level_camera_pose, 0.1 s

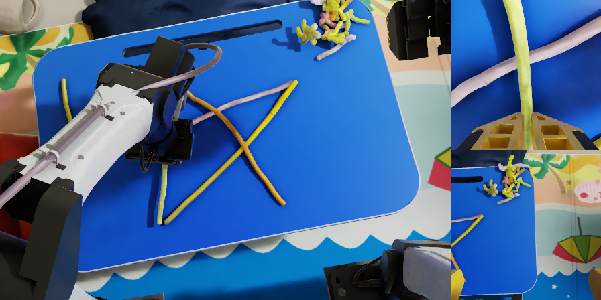R 229 544 303, -7 89 46, 99 -1 16, 94. L -126 826 234, 0 100 -1, 100 0 -9, 4. Camera 847, -4 96 28, 100 4 0
R557636326493589546599499516094 L469706308500600499600500491004

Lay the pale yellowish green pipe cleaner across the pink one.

R557636326493588546599499516094 L468707308500600498600500491002
